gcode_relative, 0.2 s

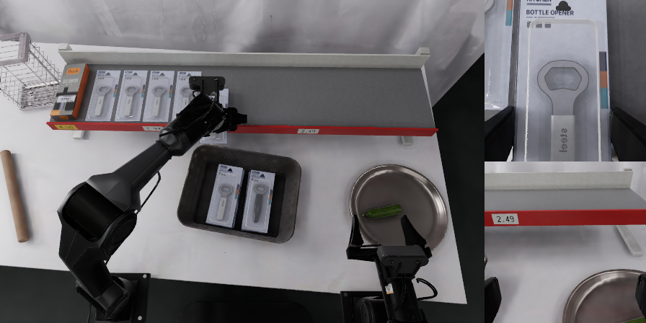R 184 -282 179, 98 7 -20, 7 -100 1, 98. L 423 107 161, 47 5 -88, 6 -100 -3, 67. Camera 1 -5 881, 40 4 -92, 7 -100 -1

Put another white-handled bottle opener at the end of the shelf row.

T2 G91 G1 X0.0 Y0.0 Z0.0 A0.0 B0.0 C0.0 S61.2
